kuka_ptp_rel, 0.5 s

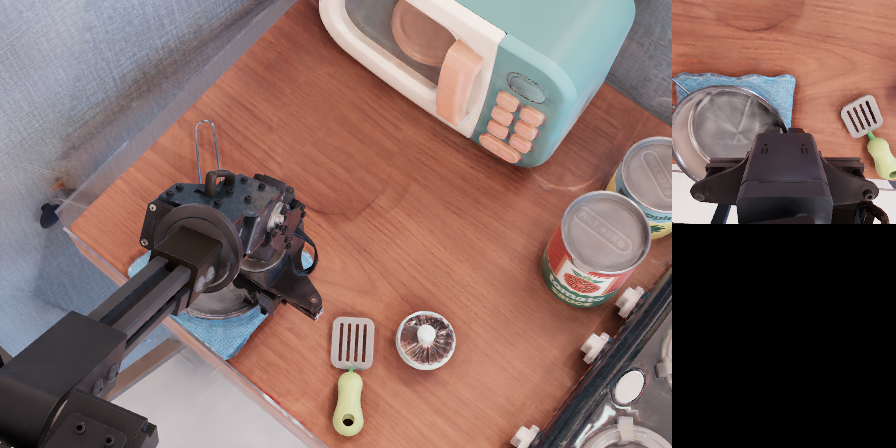R joints 16 8 36 0 44 11, 251 70 37, 1 0 -100, 6 -100 0, 10. Camera 93 -122 767, 30 23 -93, 62 -79 0

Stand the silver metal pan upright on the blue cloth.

PTP_REL {A1 -0.22, A2 -0.48, A3 -0.07, A4 -0.16, A5 0.17, A6 0.30}
GRIP(35.9)
